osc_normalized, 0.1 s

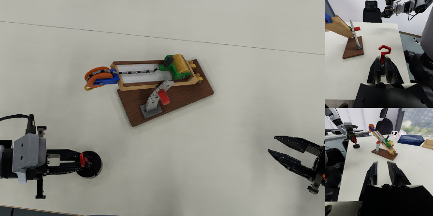R 227 -194 111, 38 91 -18, 92 -38 -1, 21. L 171 128 74, 20 -94 -27, -98 -21 1, 6. Camera 59 -22 681, 35 4 -94, 12 -99 0

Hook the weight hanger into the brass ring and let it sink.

[0.000, 0.000, 0.000, 0.000, 0.000, 0.000, 0.44, 0.116, -0.022, 0.034, -0.002, -0.006, 0.111, 1.00]
